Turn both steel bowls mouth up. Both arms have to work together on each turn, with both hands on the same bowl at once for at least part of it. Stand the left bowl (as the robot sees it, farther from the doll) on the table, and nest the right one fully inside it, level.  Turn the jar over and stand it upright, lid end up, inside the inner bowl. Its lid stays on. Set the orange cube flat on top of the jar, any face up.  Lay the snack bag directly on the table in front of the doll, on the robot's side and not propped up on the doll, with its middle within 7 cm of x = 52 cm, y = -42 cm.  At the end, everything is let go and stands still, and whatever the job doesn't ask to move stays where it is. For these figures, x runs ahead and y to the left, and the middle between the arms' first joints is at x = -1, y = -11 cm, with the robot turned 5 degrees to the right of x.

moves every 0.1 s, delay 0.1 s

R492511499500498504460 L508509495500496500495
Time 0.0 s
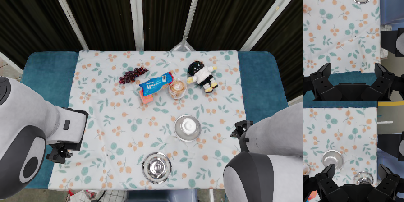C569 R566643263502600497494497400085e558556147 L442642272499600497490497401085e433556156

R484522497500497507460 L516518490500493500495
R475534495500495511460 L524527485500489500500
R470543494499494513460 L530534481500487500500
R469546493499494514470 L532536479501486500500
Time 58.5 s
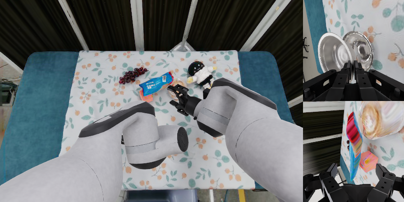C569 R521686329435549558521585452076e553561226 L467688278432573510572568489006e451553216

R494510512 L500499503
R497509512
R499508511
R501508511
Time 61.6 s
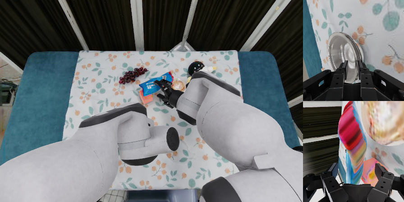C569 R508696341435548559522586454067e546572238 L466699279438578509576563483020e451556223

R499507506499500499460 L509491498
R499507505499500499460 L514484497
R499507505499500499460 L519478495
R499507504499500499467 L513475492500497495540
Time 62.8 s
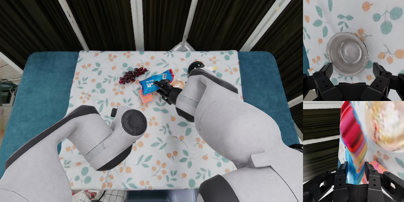C569 R508695344436550558523585453033e546572238 L463688280470595503595530488082e443549200

R520445473 L485493488500497481500
R528452464501500502490 L486494489500497481500
R533460457 L487495490500497481500
R536469453501501502490 L488495490499496481500
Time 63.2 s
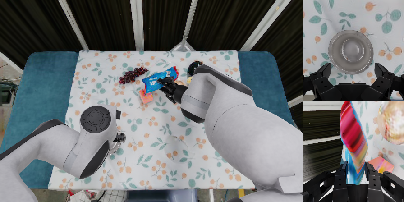C569 R513685340437551559524585452033e548565231 L457686279488599502599512491085e439548192

R535474450 L490495490499496481500
R533477449502501503490 L492494490499497481500
R531479449503500503490 L492495491499497481500
R531479449504499503490 L493495491499497481500
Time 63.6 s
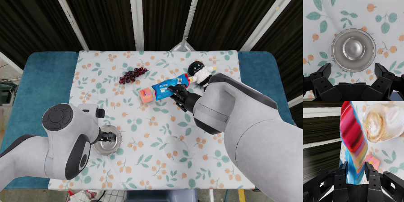C569 R524683330440553560523583449033e553559223 L451684279506600501600494495085e435548188

R531479450504499503490 L493495490499497481500
R532479451505499504490 L495494489498497481500
R532479453505499504490 L497494489497497481500
R532480453505499504490 L498493490497498481500
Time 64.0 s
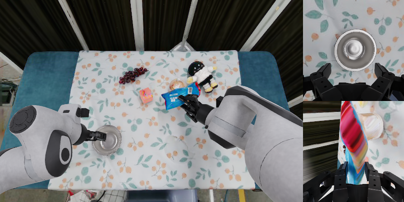C569 R535683319442554561522583448033e557555216 L445682278522597502597478498085e431548186

R534483457505500504490 L501493491497498483500
R535485461505500504490 L503494494497499485500
R535487464506500504490 L505494496497499487500
R536492475506500503490 L509495497497499490500
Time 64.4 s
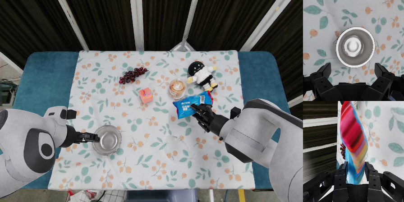C569 R546683310443554562520583447033e561553210 L442681277534594502594466500085e428548184

R536496486506499503490 L511496498498500493500
R535499494505499503490 L512497498498500495500
R531503503504499503490 L513498497498500496500
R526506509504498503490 L512498497498500496500
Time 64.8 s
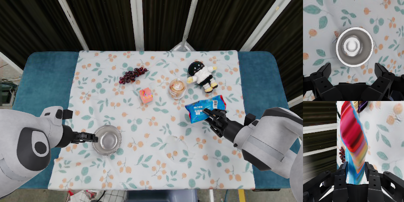C569 R560684306445553565519583448033e565553210 L441680277538592502592462500085e427549184

R519507513504498503490 L512498497497500496500
R514506513504497503490 L510498498498500496500
R510504511504497502490 L506499499
R508502508504497502490 L502500500
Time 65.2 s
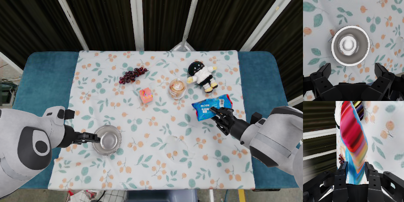C569 R568688309445552566517584448033e567556216 L443680276541591501591459501085e427549184

R506499506504497502490
R505496505504497503490
R505495504504497503490
R505494504504497503490
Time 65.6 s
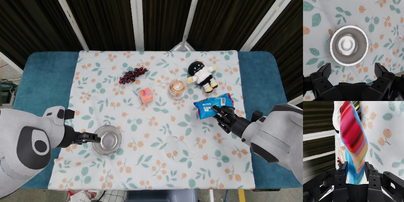C569 R570691311446553565518583448033e567558221 L444680276542591501591458501085e426549184

R505494503504498503490
R502493502504498503490
R499492501504498503490
R497491500504497503490
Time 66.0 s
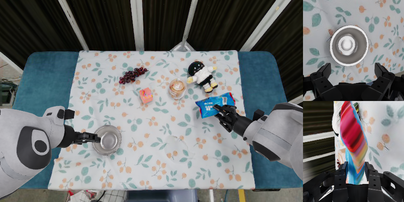C569 R573692313446553565518583448033e568559223 L444680276542591501591458501085e426549184

R497490499504497503490
R497489498504497503490
R496489498504497503490
R498490498503498502490
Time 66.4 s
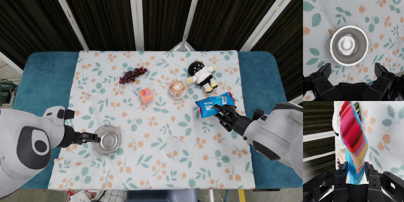C569 R573692313445552565518584449033e568559223 L444680276542591500591458501085e426549184

R498492498503499501490
R498494498
R498495498
R498496497
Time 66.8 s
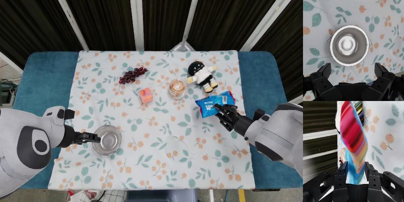C569 R573691313443549566517585451033e569559223 L444680276542591500591458501085e426549185

R499497497
R499498497
R499499498
hold
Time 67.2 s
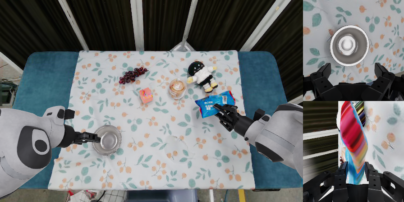C569 R572690313443549566517586452033e569559222 L444680276542591500591458501085e426549185

hold
hold
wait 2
R501513501 L506498504500500495500
R501526501 L512497508500500490500
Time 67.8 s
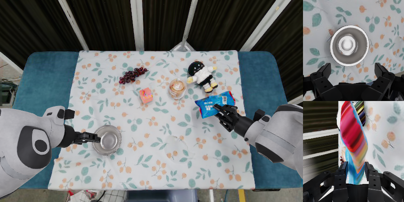C569 R572689312443549566517586452033e569559222 L444680276543590500590457501085e426549185

R501537501 L520496513500500483500
R500545502 L524496518499501479500
R500542504 L526496521499501476500
R500536508 L527496523499501476500
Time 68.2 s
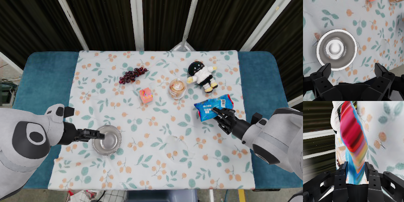C569 R572696310443549566518586451033e569561226 L450678279558581502581442501085e426548190

R501526510 L527497525499501475500
R501518511 L527498525499501475500
R500512511500500501519 L527499525499502475500
R500508510500500501519 L526500524499502475500
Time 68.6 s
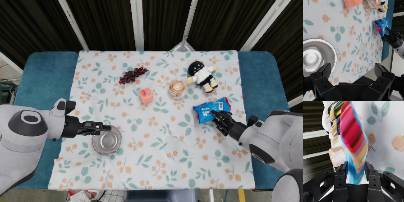C569 R572703310443550565518585451033e570565232 L460674286578562503562422501085e429549204

R507500501501501501519 L526500524499502474500
R515494491500501501512 L526501524499502474500
R521484482499500500536 L524501523499501475500
R524474475498498499533 L522501522499501475500
